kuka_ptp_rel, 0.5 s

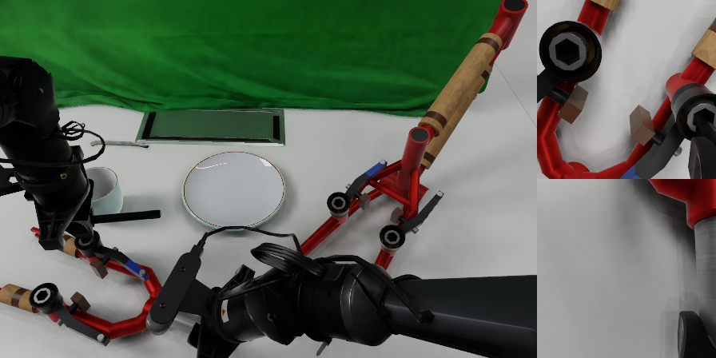R joints 58 117 -69 20 19 -30, 227 109 13, 16 46 -87, 94 -34 0, 25. L joints -6 100 -73 1 67 -103, 330 273 100, 2 0 -100, 99 15 2, 10. Camera 33 40 536, 67 -3 -75, 0 -100 3

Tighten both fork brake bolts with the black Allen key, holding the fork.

R: GRIP(17.0)
L: PTP_REL {A1 -0.03, A2 -0.19, A3 0.35, A4 0.00, A5 -0.20, A6 -0.05}
L: GRIP(0.0)
